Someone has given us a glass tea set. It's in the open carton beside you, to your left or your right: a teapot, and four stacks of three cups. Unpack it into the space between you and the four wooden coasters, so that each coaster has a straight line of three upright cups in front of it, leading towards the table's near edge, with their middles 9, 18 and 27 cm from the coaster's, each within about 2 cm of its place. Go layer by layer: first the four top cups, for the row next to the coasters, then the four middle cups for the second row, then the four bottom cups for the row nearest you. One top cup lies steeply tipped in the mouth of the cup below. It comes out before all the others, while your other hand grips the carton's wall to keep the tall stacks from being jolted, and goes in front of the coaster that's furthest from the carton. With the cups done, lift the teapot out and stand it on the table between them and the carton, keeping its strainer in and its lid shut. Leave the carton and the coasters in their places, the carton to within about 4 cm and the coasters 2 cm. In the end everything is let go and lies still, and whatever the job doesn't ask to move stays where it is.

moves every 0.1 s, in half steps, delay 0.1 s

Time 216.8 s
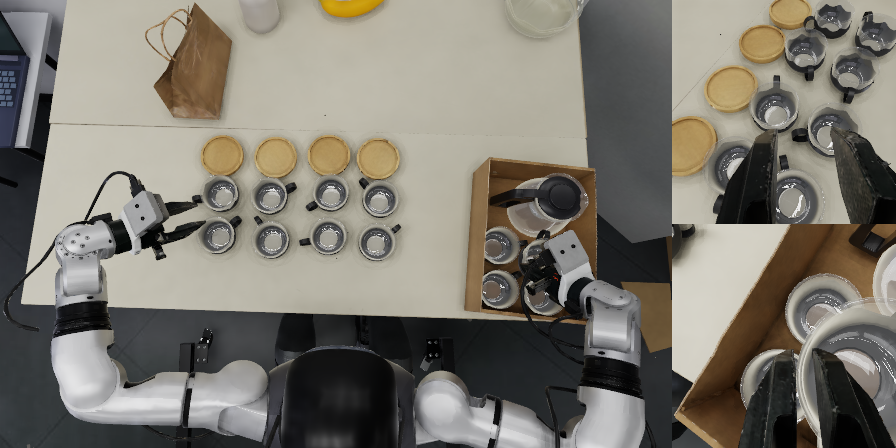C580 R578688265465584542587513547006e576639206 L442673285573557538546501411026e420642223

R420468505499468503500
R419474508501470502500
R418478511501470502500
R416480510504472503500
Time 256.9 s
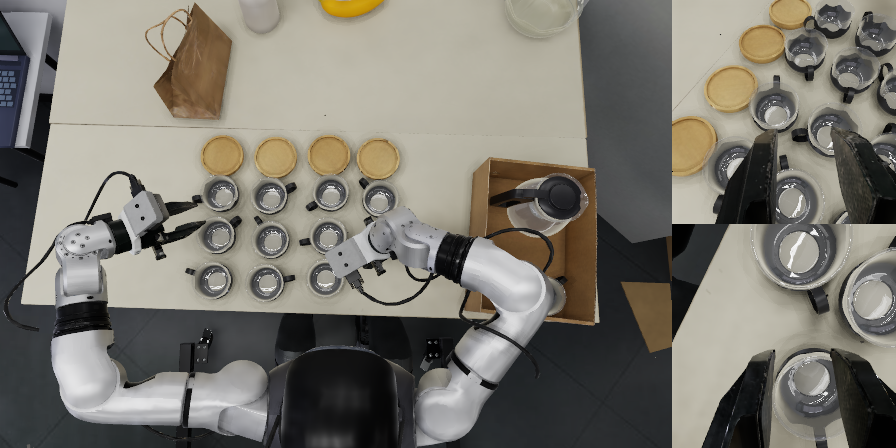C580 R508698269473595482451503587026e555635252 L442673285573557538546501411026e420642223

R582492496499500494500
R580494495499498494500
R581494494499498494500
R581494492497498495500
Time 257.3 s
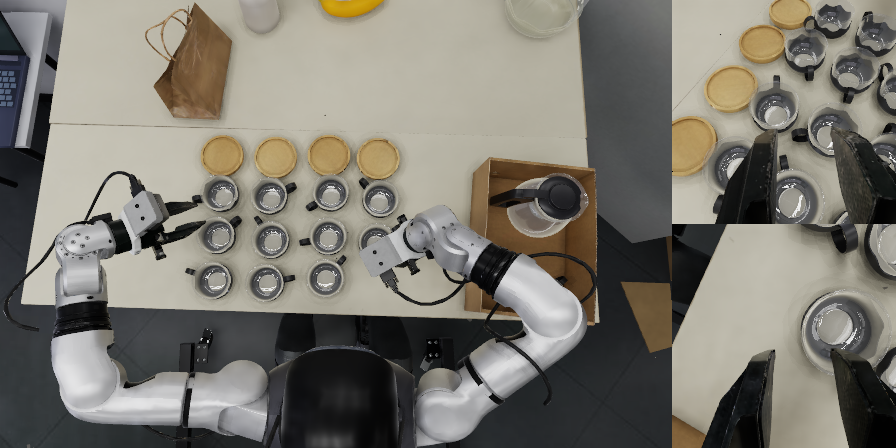C580 R522695269475595483452503588026e563634245 L442673285573557538546501411026e420642223

R581492494497500495500
R582492496499502494500
R581492494499500494500
R582494491499500494500
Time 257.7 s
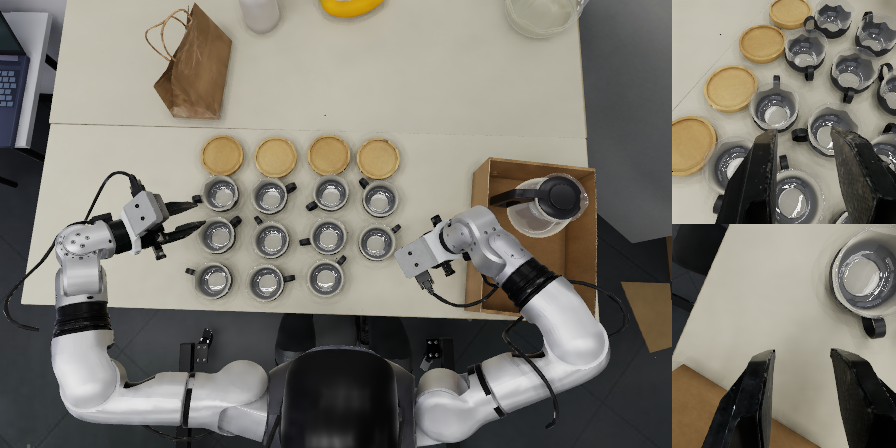C580 R536692269477596484453503588026e570634236 L442673285573557538546501411026e420642223

R582494491499500494500
R583496488499502494500
R582500487497502495500
R584502486497502495500
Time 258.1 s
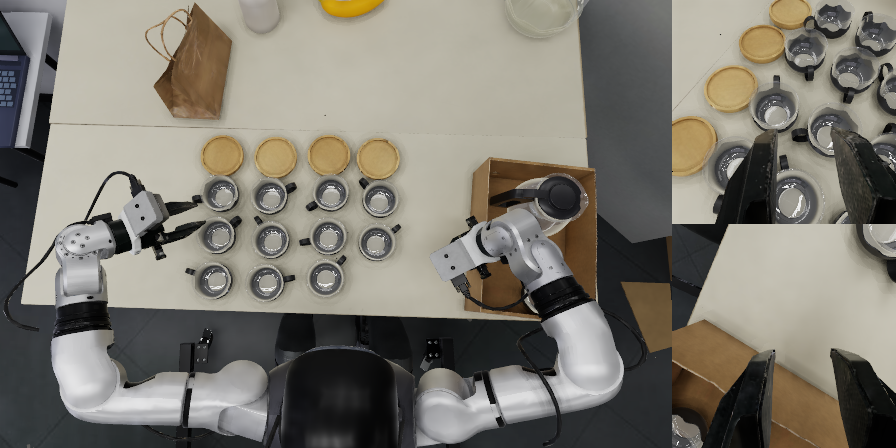C580 R550690268479597487454502589026e573635229 L442673285573557538546501411026e420642223

R584504486496502493500
R583506484498502492500
R582512482499504494500
R584516481499504494500
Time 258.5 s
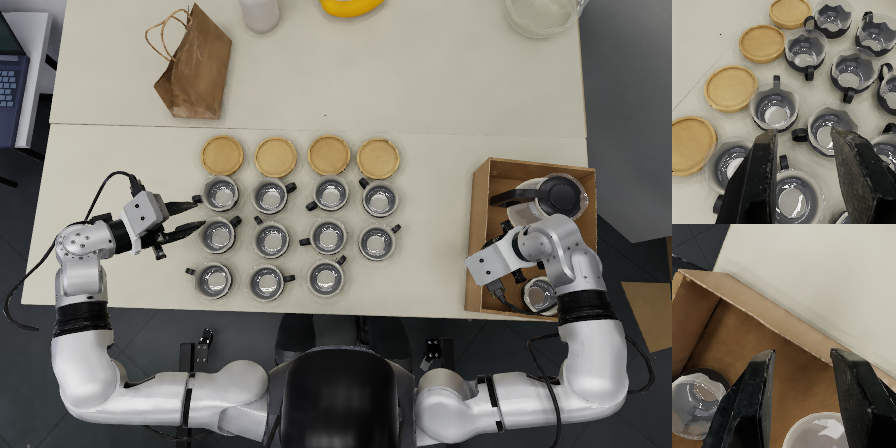C580 R564690266483598488455503589026e575637226 L442673285573557538546501411026e420642223

R583522479499504494500
R582526480501504493500
R577534480501504493500
R573536480501504493500
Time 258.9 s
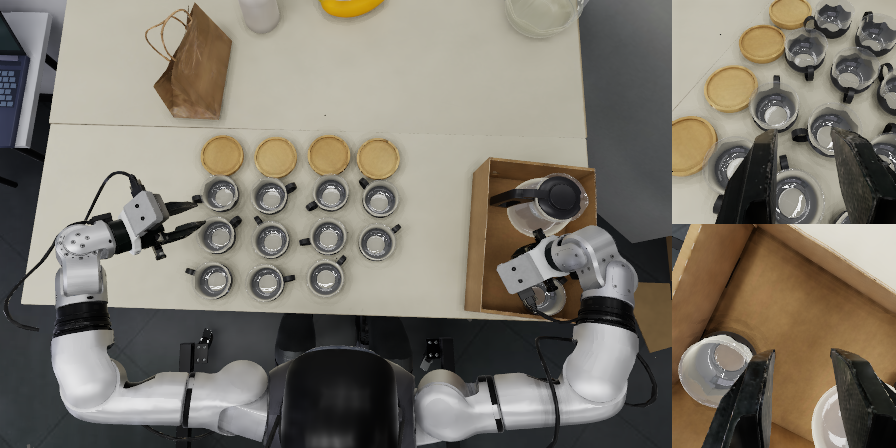C580 R579693263486599490458503591026e575638225 L442673285573557538546501411026e420642223

R550526484
R542524486
R538526486498502496500
R536528487500504496500
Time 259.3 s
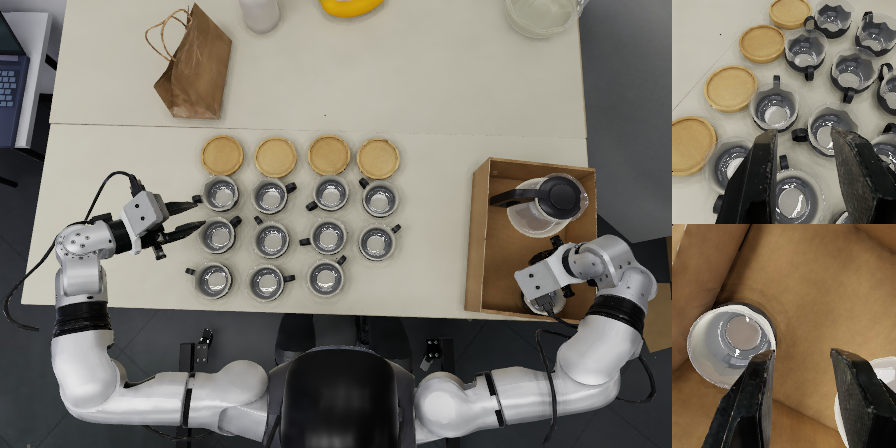C580 R587697262489599491458503590026e575641228 L442673285573557538546501411026e420642223

R533522486500506496500
R524518486
R519518489
R515518490
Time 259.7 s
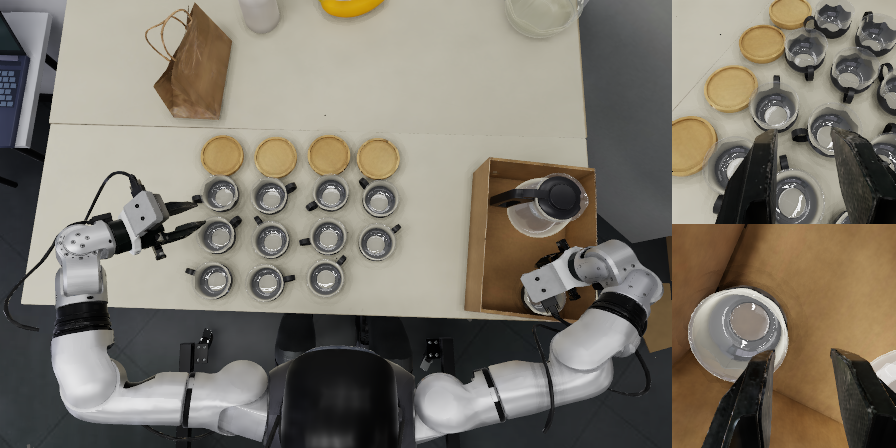C580 R591700261490599493458503591026e575644230 L442673285573557538546501411026e420642223

R514520489499504498500
R516518488
R517520485
R519520484496504495500
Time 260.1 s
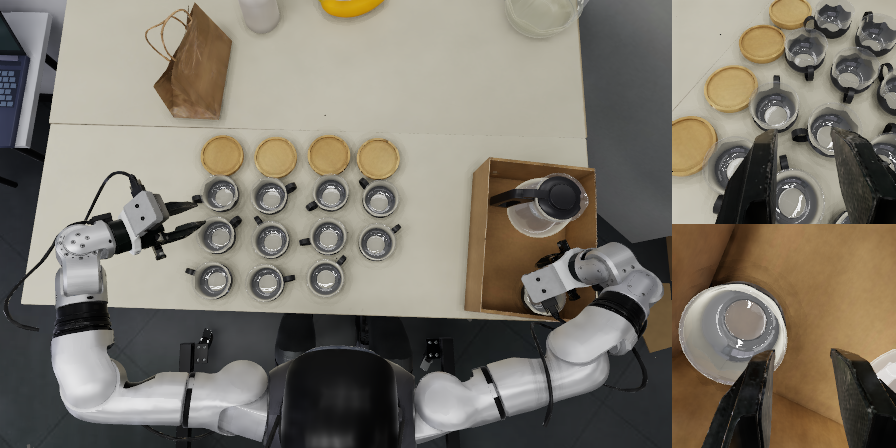C580 R592703261490599494459501591026e575645231 L442673285573557538546501411026e420642223

R513512489
R510506488
R509506487494502496500
R509506487495502498500
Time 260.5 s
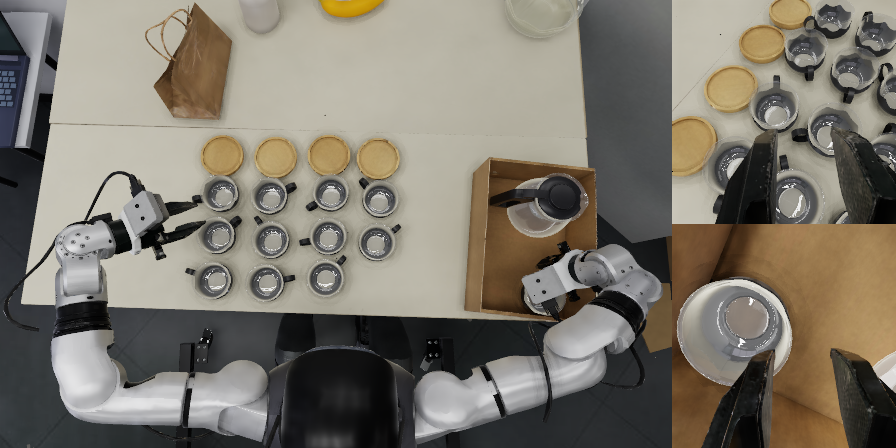C580 R593704261490599495459501591026e575647232 L442673285573557538546501411026e420642223

R509506487495502498500
R507506488495504498500
R508504489495504498500
R507506488495504498500
